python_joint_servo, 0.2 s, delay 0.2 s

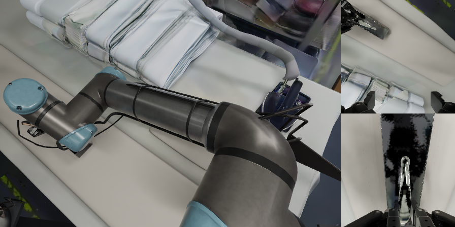R joints 153 -27 42 -132 -93 5, 328 397 77, 24 39 -89, -85 53 0, 20. L joints 72 -126 112 -104 -81 -15, 381 582 430, 49 1 -87, -1 100 1, 88. Camera 20 -53 686, 51 7 -85, 7 -100 -4
right.servo_j([2.672, -0.475, 0.734, -2.300, -1.617, 0.087])
right.gripper.move(0.020)
left.servo_j([1.260, -2.196, 1.950, -1.816, -1.415, -0.269])
left.gripper.move(0.088)

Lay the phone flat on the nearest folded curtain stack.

right.servo_j([2.669, -0.535, 0.752, -2.249, -1.614, 0.084])
right.gripper.move(0.086)
